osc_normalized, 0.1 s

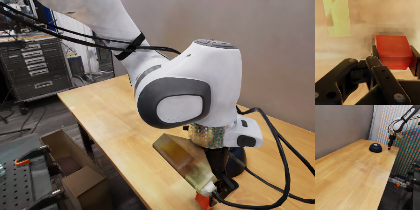R 519 -301 34, 0 -1 -100, 1 100 -1, 39. Camera 274 -529 443, 44 77 -46, 85 -52 -6

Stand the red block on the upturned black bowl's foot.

[0.024, 0.016, 0.087, 0.000, 0.000, 0.000, 1.00]
